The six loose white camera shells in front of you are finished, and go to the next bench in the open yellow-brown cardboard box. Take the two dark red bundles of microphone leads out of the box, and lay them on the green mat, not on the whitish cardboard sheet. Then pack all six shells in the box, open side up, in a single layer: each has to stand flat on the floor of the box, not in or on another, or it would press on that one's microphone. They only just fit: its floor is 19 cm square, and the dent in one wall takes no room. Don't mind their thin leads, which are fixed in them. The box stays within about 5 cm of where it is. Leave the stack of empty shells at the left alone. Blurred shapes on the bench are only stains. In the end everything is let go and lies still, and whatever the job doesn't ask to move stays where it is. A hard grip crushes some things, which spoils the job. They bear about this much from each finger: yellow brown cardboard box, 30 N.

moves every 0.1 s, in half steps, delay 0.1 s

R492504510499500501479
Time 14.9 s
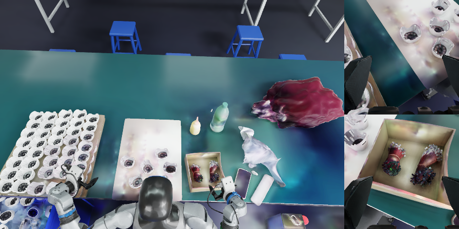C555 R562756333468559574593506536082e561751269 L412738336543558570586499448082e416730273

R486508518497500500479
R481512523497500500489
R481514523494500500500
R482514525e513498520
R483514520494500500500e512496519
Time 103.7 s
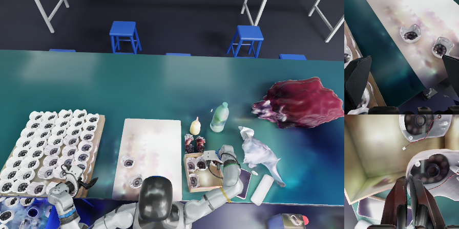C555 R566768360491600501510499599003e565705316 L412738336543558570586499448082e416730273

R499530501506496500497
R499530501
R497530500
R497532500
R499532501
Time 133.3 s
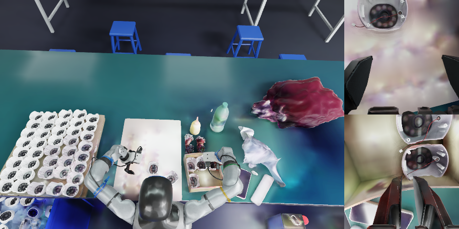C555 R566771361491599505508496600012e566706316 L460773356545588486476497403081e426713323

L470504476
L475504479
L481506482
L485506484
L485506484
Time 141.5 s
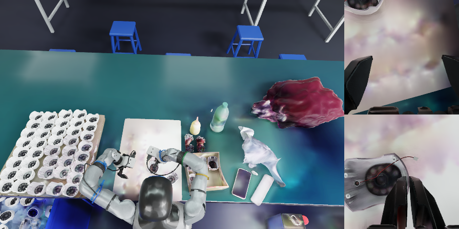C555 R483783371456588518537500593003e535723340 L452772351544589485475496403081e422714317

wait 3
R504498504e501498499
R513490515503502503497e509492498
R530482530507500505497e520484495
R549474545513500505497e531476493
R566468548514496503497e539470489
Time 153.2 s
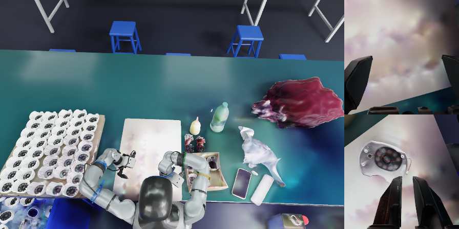C555 R501773337508600495448500415012e536720340 L452772351544589485475496403081e422714317

hold
hold
R500512500
R500524500
R500532500
R499532501500502500500
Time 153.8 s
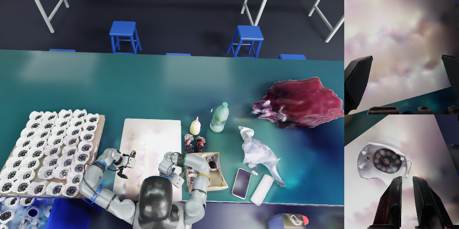C555 R502775337508600495448500415012e537722340 L452772351544589485475496403081e422714317

R497526503e496506501
R497526503e496504501
R503530503
R501536501
R501536501
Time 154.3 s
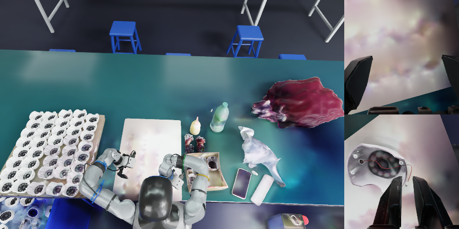C555 R501782337508600494448499415012e536725340 L452772351544589485475496403081e422714317

R501528501
R500520503
R497514503
R497510500
R500508500
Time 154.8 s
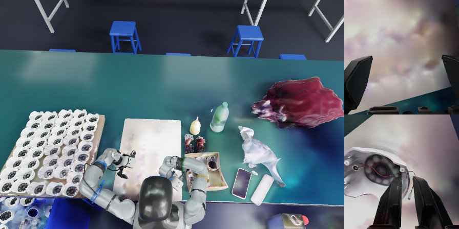C555 R501787337508600495447500415012e536730339 L452772351544589485475496403081e422714317

R499504499
hold
R499502499500500500488
R499502499500500500488
hold
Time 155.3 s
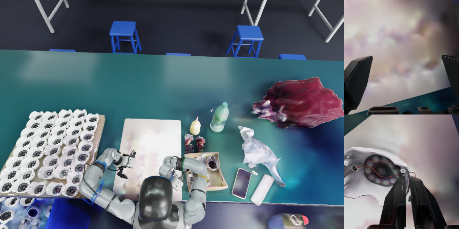C555 R501787337508600495447500415005e536730339 L452772351544589485475496403081e422714317

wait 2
R499490499
R499478499
R500466497
R503464497
R503466497
R502474496
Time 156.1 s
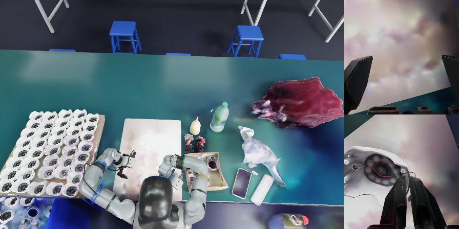C555 R501782337508600495447500415004e536726340 L452772351544589485475496403081e422714317

R502474496
R503470497
R503466497
R503466497
R503466497
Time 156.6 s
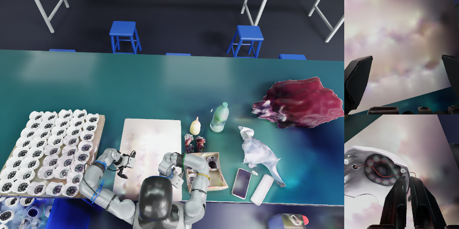C555 R501776337508600495447500415004e536720340 L452772351544589485475496403081e422714317

R501474499
R503474497
R503470497
R504464499
R503464497
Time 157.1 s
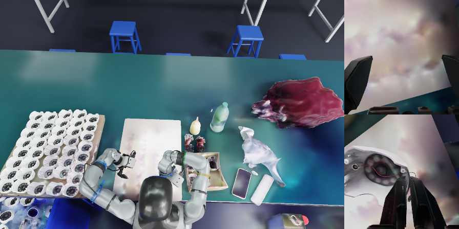C555 R501770337508600495447500415004e536715339 L452772351544589485475496403081e422714317

R503466497
R503474497
R503486500
R503494500
R503496503
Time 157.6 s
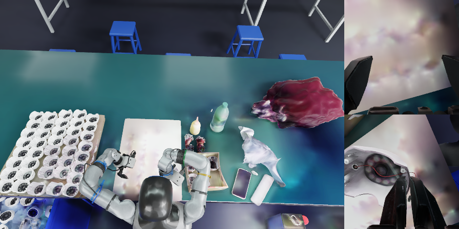C555 R501764337508600495448500415004e536710338 L452772351544589485475496403081e422714317

R501496501
R501496501
R501496501
hold
hold
hold
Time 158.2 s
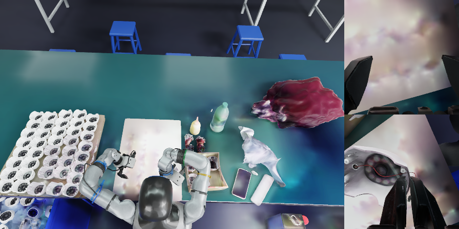C555 R501764337508600494447499415004e536710338 L452772351544589485475496403081e422714317

hold
R505500506500508500496e507498499
R522502518499530499496e520496495
R545502535497562494496e537490488
R568504551496594493496e552486480
R593504561496620493496e565484470
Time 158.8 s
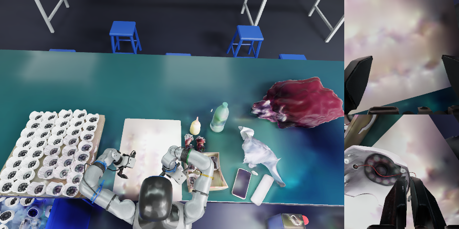C555 R507764341508599492428500430004e541708336 L452772351544589485475496403081e422714317

R617504566497638494496e571484459
R640504562499650496496e573484450
R659506550502654496496e572488442
R668508531503652497496e567492437
R665508509503640497496e557496438
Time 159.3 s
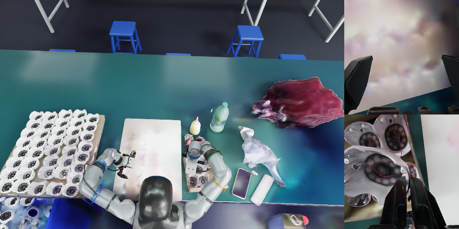C555 R536764355499599487405503532004e557705326 L452772351544589485475496403081e422714317

R649510491501620499496e544500444
R621510482500594497496e530502456
R579508485500560497496e518502473
R537506493499530499496e506502489
R513504499499510499496
